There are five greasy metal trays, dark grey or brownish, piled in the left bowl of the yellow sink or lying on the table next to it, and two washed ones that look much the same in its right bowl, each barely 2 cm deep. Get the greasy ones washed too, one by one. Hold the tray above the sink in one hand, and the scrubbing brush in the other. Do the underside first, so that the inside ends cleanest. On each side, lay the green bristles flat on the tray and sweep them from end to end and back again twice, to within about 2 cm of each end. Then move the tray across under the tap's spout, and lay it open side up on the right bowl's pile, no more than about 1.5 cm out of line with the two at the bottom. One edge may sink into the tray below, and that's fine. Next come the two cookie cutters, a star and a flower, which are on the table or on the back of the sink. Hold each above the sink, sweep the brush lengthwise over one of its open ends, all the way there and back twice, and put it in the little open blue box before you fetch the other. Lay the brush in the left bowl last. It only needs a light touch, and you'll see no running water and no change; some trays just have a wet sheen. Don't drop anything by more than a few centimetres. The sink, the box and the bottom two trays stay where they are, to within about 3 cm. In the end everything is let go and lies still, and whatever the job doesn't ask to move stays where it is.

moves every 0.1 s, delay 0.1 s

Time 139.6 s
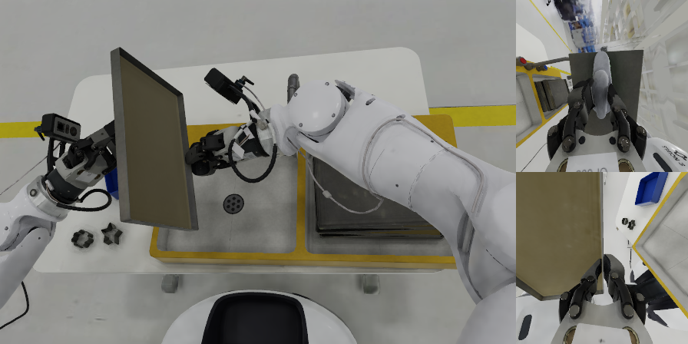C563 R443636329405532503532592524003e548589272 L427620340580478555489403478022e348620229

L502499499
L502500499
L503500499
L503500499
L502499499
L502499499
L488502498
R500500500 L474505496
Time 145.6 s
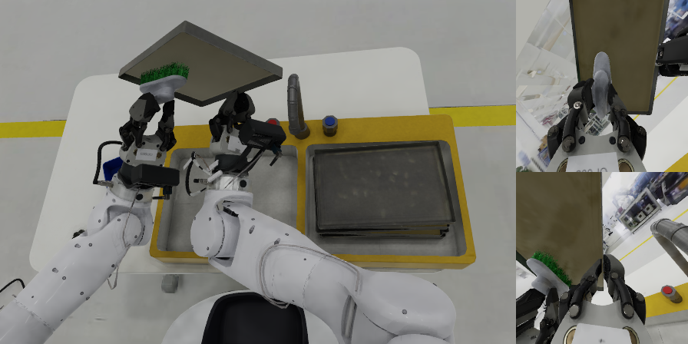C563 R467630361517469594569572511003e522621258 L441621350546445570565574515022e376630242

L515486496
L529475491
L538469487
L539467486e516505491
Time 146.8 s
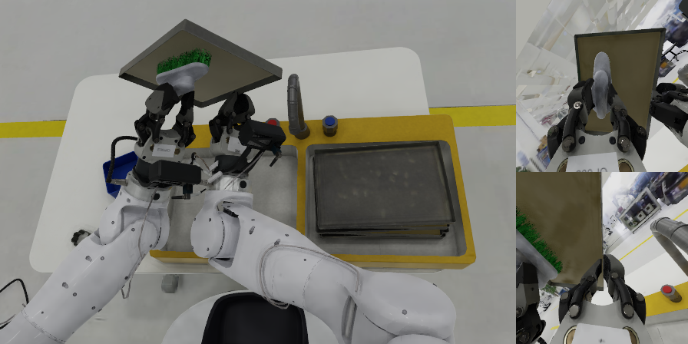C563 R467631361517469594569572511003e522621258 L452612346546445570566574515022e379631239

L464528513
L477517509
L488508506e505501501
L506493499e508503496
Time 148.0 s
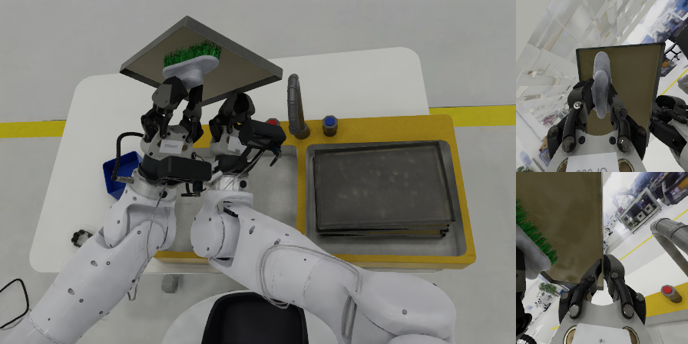C563 R467630361517469594569572511003e522621258 L459606344546445570565574516022e383632237

L485513504
L471525510
L463530513
L462531514
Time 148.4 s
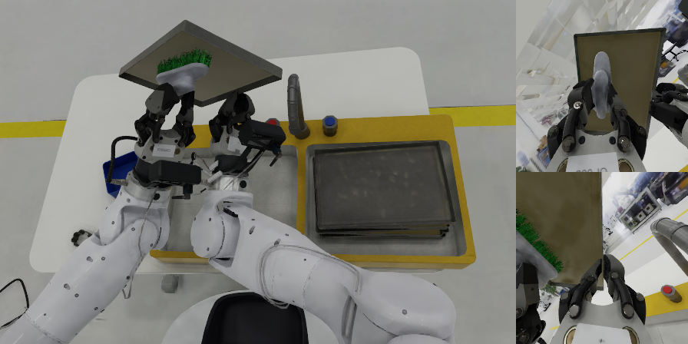C563 R467630361517469594569572511003e522621258 L450614347546445570566574515022e381631238

L465528513
L478517509
L489508505
L497501502
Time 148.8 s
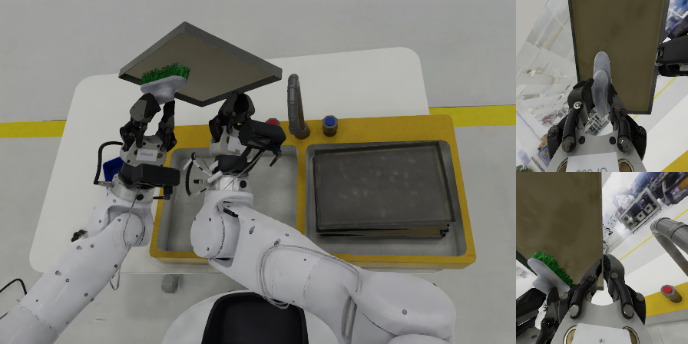C563 R467630361517469594569572511003e522621258 L441622351546446570565574515022e379631240

L498499501
L499498501
L499498501e504501499
L499498501
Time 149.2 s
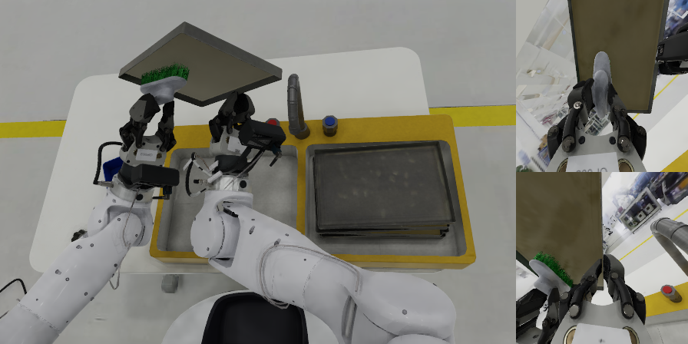C563 R467630361517469594569572511003e522621258 L441622351546446570565574515022e379630240

hold
hold
hold
L497501490
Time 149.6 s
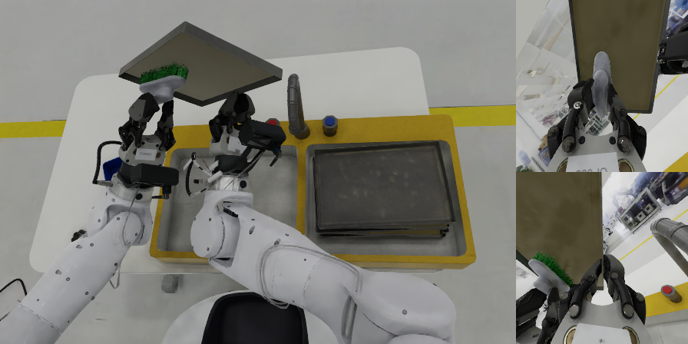C563 R467630361517469594569572511003e522621258 L441621351546445570565574516022e379631239

L495503479
L494507470
L493508467
R496509492494500503499e500509488 L494507468
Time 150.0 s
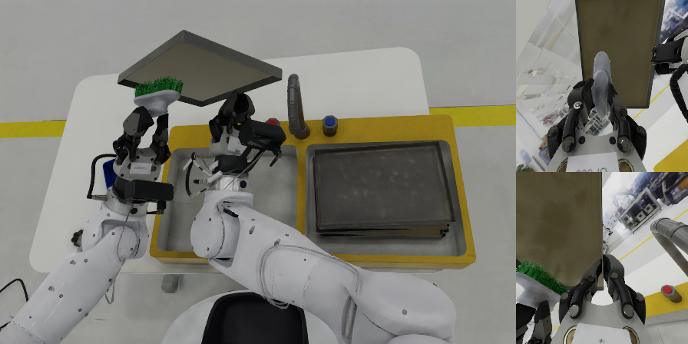C563 R467630361517469594569572511002e522622257 L438622341546445570565574516022e376632231

R492518485488500505499e500513481 L494507470
R489530474481501508499 L475500471496501497490e484498463
R486536469476501510499 L455494471491502493490e472492456
R485537466475501511499 L449491474490501492490
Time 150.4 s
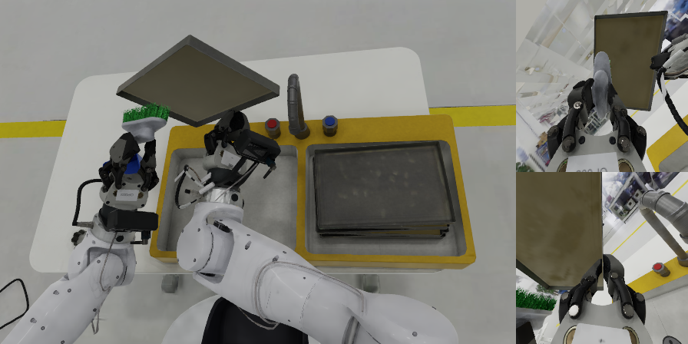C563 R463642353519495598561579492002e522626250 L427622331543447573570571510022e369630219

R486535466475501510499 L457493476491502493490
R487533467475500510499 L464494480491503492490
R487531467475500511499e495512473 L467495482490503492490
R491529469475500510499e495510474 L473495485491502492490
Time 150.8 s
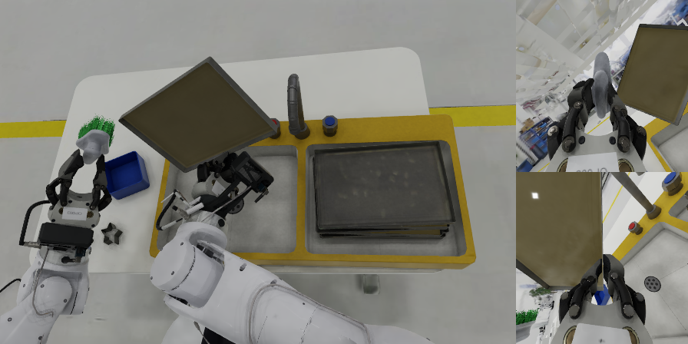C563 R459655343518528594551579467002e521630243 L412619325540452578577564500022e358626208

R493529468475500511499 L476496488491502492490
R497525470475500510499 L480498491491503491490
R499523471475499510499 L482498492491503492490
R501520474475499510499 L485498493491502492490
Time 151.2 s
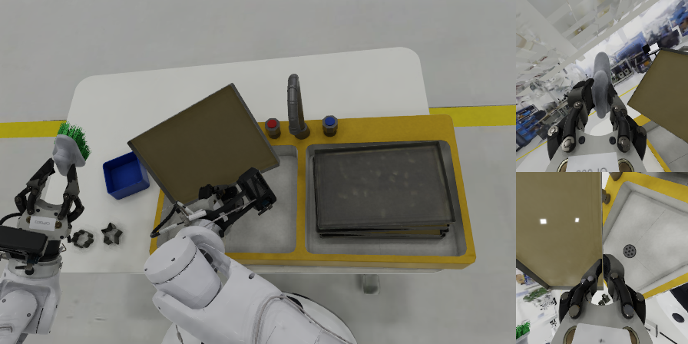C563 R456668331511562578540569439002e520633234 L402617322537458583584553489022e352620200

R505518475475499510499 L487498495491502491490
R510515478476501509499e505500499 L490498496491503490490
R514512481475502508499e515494514 L491498498492503491490
R528505492476506504499 L493499498492503491490
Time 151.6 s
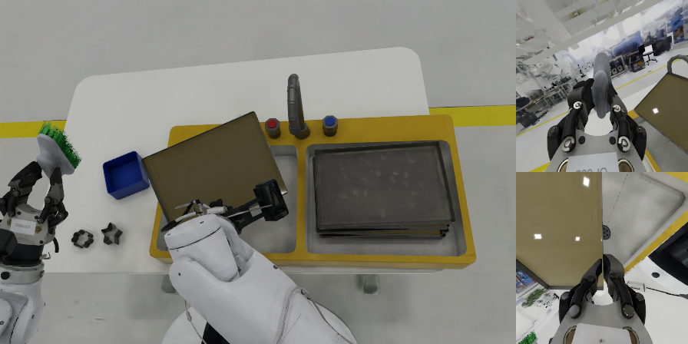C563 R457678320498587549532547418002e522633232 L396616321535465587590539480022e349616196

R539498503478509500499 L494499499492503490490
R549492511479512497499e540465556 L496499500492503490490
R556488516480514495499e557439574 L497499500492503490490
R572486520484513492499e558436557 L497499500493504490490
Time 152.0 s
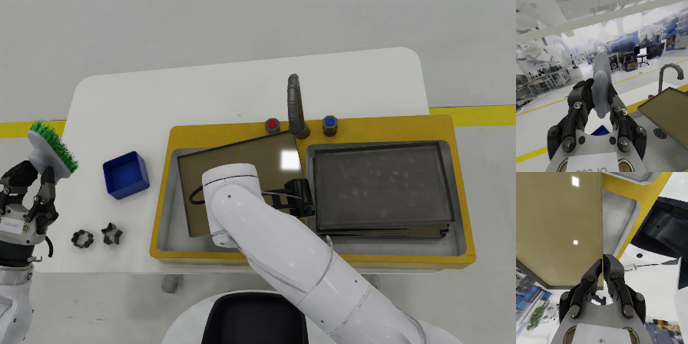C563 R470681316498599516518516403002e532625245 L393616322533471590593523473022e347614194

R581487521488512491499 L497500501493504490490e492493500
R575493509493509495499 L498500502493504490490
R570497501497507498499 L500500501493504490490
R569500495498505499499e544471481 L499500501493504490490
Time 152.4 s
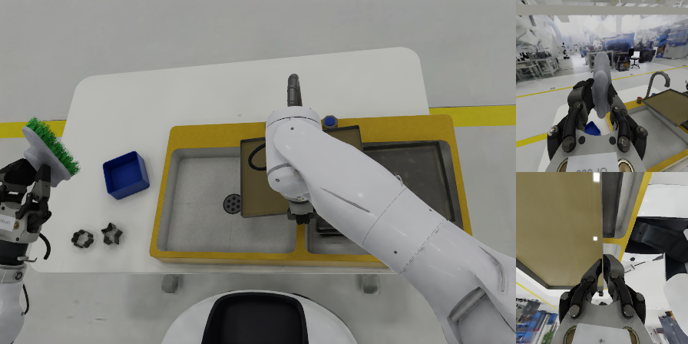C563 R499678319506600500505499400002e551607256 L392616323534476591594505466022e345612194

R568502493499504499499e542467480 L499499501493505490490
R571503493500504498499 L499499501493505490490
R570505492500504499499 L499499501493505490490
R546511493500503499499 L499500500493505490490
